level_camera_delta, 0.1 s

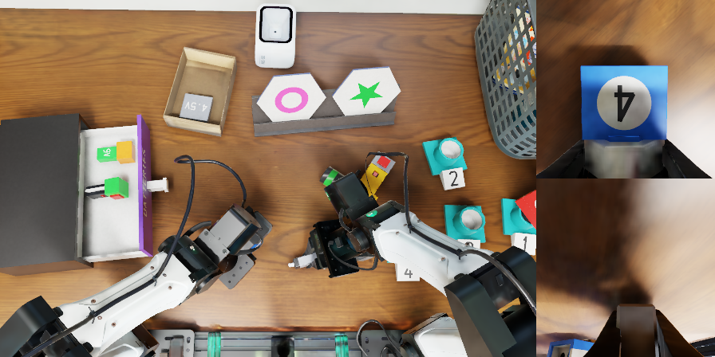R 98 882 139, -48 86 -14, 27 -1 -96, 18. L -46 872 150, 23 94 24, 71 0 -70, 39. Camera 900, 2 94 33, 100 -2 0

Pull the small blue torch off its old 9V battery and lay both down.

R500500500500500500482 L500500500500500500461
